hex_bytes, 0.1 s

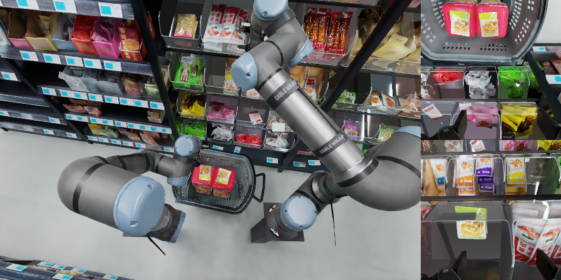R 169 564 733, 11 76 64, -99 0 17, 87. L -74 1020 517, 8 88 47, -99 1 16, 87. Camera 1775, -1 88 47, 100 1 0

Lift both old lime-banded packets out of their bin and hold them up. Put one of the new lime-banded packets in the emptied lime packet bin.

8227B8808800800800008800800800800800800013
